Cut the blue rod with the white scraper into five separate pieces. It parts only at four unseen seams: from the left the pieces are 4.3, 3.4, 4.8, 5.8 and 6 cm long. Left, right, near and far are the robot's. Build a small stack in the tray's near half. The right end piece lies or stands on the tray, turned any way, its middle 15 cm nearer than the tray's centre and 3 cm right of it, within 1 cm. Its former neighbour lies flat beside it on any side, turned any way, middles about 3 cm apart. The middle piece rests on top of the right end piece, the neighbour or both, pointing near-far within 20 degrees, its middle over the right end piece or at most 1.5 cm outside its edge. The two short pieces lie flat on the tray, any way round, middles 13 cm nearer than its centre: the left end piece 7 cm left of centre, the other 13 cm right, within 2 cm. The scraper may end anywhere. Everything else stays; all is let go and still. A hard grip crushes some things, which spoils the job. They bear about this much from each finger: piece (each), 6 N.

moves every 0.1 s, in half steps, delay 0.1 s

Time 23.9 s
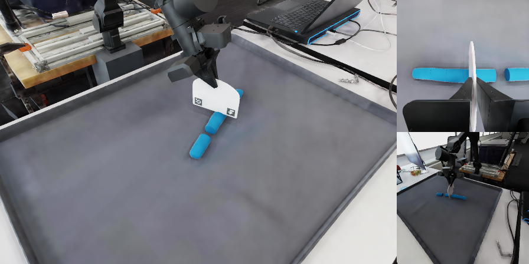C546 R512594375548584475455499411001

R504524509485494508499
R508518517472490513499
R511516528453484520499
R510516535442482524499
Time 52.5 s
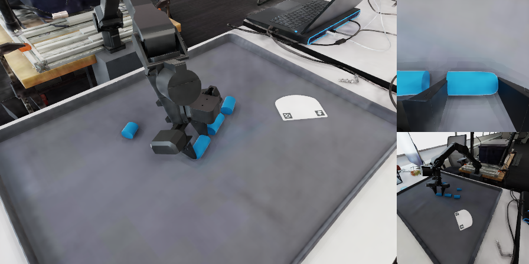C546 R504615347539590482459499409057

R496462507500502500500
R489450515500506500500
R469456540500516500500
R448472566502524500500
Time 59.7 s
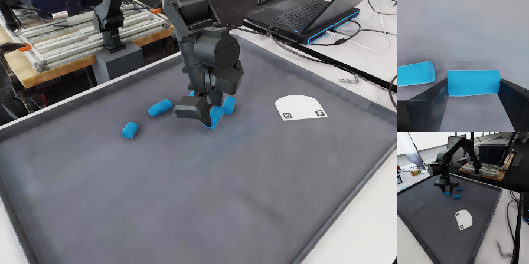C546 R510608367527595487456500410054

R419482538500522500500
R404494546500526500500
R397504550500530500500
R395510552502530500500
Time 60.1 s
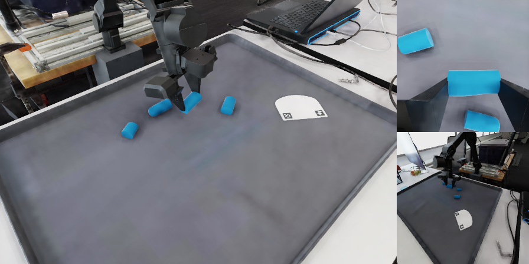C546 R492605376524595482441500419054

R403516548500528500500
R408522545500526500500
R434518534500518500500
R457514525500512500500
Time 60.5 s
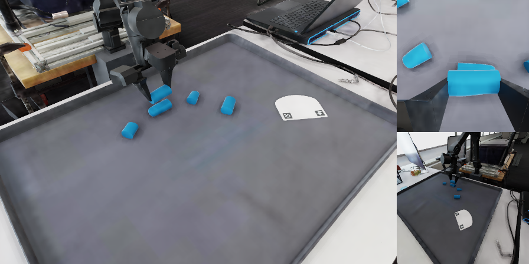C546 R474608384520596478428500431054

R480506511
R495502503
R500500500
hold
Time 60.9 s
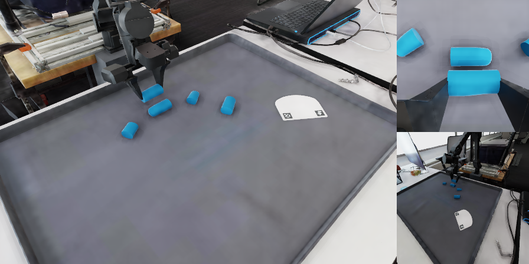C546 R472608386520595478426500432054

hold
R500504500
R500508500
R500520500
R502530500
R500532498
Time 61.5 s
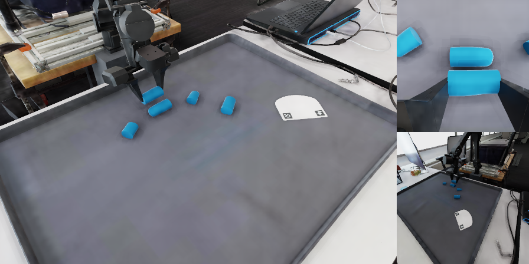C546 R472611386520595477426500432055

R500528498
R500518500500500500517
R500510502500500500517
R500504500500500500507
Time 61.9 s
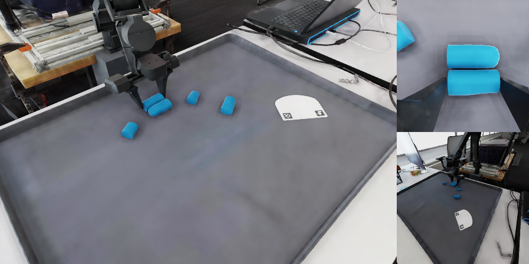C546 R472615386520595477426500432074

hold
hold
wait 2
R500490500
R500482500
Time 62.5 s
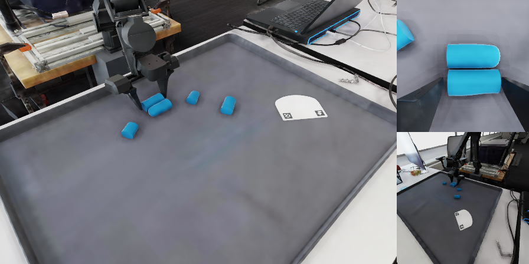C546 R472616386520595477426500432072

R504462499
R506450499500498500500
R534450498500488500500
R561460498500480500500
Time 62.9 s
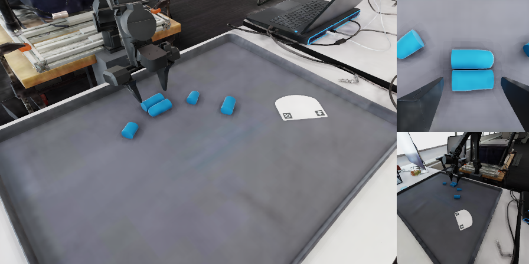C546 R473608385520595478427500431072

R596474497500468500491
R616486497500462502491
R629496496500460500500
R627500496500460500500
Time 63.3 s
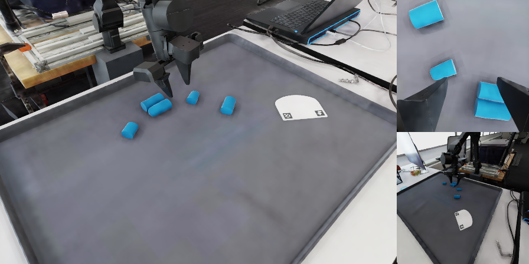C546 R493604384525595483444500417063

R620504496498462500500
R616508497498462500500
R588510497500472500500
R558508500500482500500
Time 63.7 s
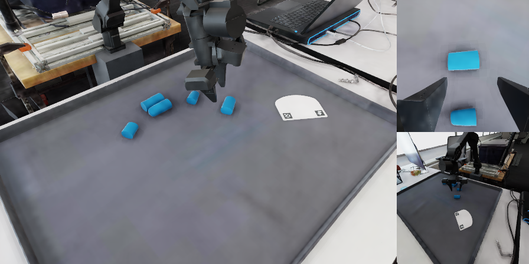C546 R517606384528595490467499405063

R524504498500492500500
R508500500
hold
hold
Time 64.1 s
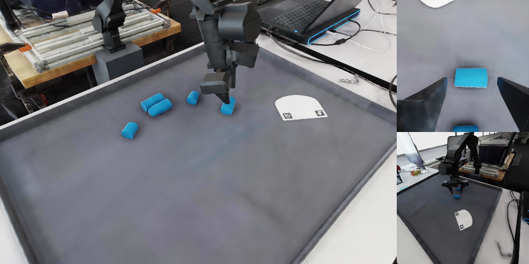C546 R522607384529595492473500404063

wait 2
R500508498
R502514500
R502526500
R501534498
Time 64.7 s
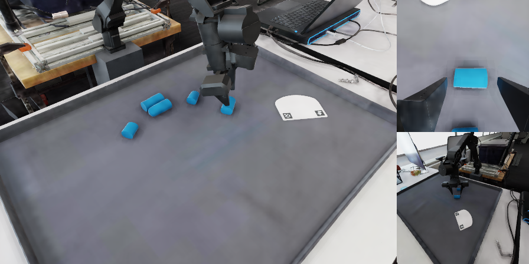C546 R522609383529595491473500404063

R500536498
R500532502
R500520500500500500482
R500510502500500500482
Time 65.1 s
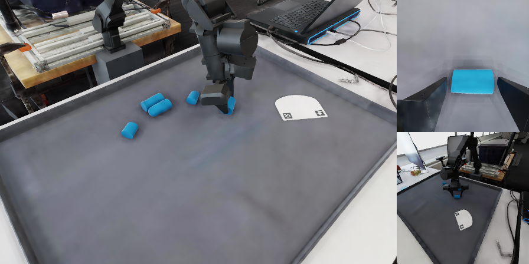C546 R522615383529595492473500404056

R500504500500500500495
hold
hold
hold
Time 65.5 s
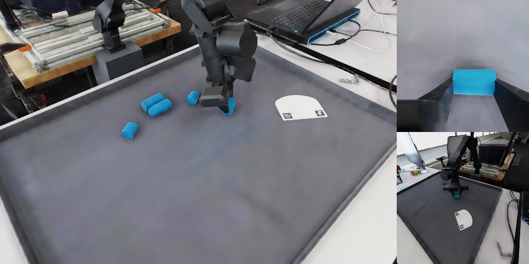C546 R522616383529595491473500404045

R500492500
R500484500
R498464500
R496448501498498500500
R471446501498482507500
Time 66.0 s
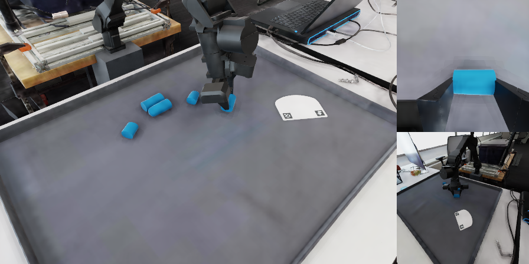C546 R522611383529595492473500404045

R446454499498468511500
R409472497499448513500
R388484498499436513500
R376496499500428508500
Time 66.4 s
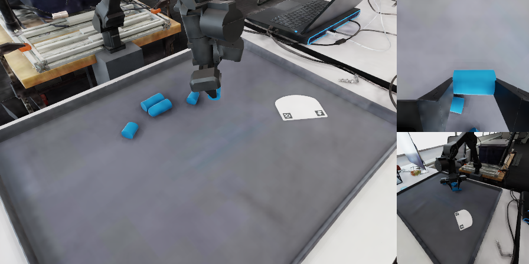C546 R510603383524597499499499400045

R376504499501426506500
R383510500502430500500
R388514498503434495500
R418514501502452493500
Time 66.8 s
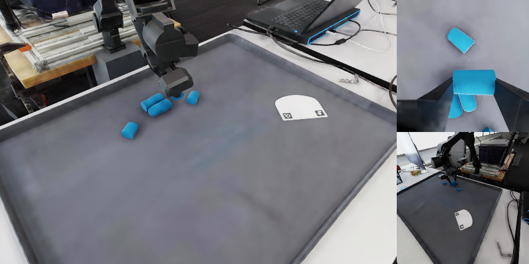C546 R486603383522597513547501412045

R445510503502468493500
R478506503501486498500
R494502499
hold
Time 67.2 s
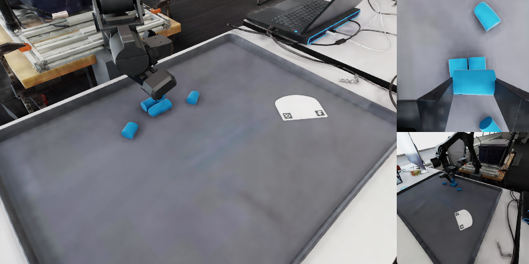C546 R477605383523595519563500423045

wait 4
R500504500
R500512500
R500520500
R500524500
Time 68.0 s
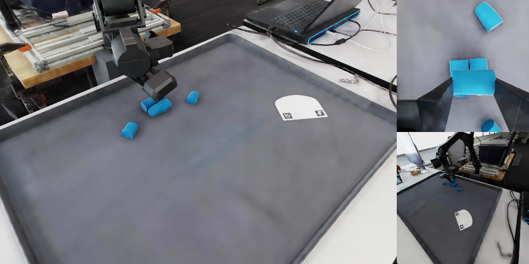C546 R477606384523595519563501423045

R500518500500500500518
R500512500500500498518
R500506500500500500507
hold
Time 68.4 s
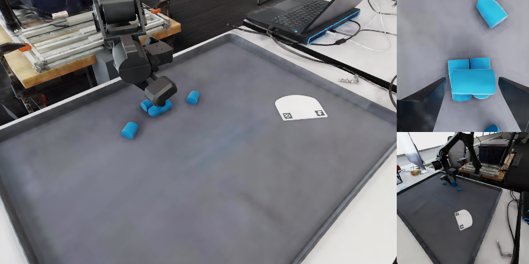C546 R477610384523595519563500422063

hold
hold
hold
R500490500
R500482500
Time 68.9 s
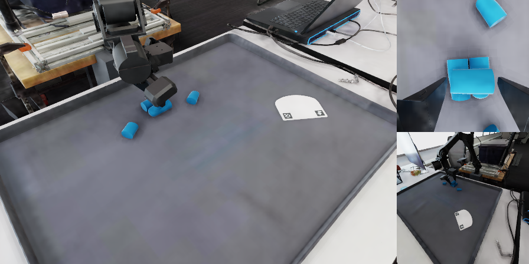C546 R477609383523595519563500422063

R497462505
R495446505
R485436516500500498523
R479436526500500500523
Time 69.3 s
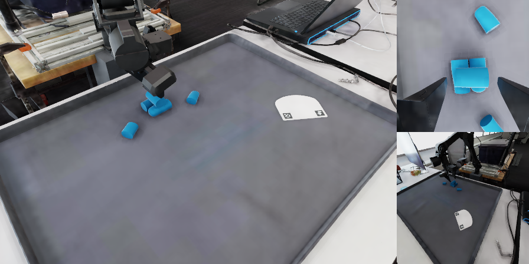C546 R476601384523595519563500422069

R479454524500500500511
R486470518
R492488510
R497496505
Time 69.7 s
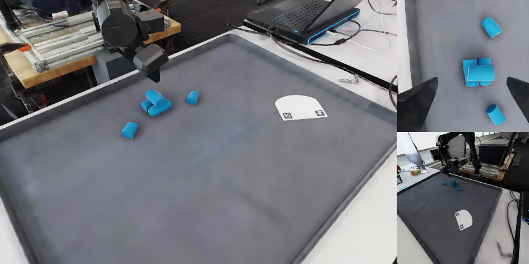C546 R473592388524595518563499422086

hold
hold
hold
hold
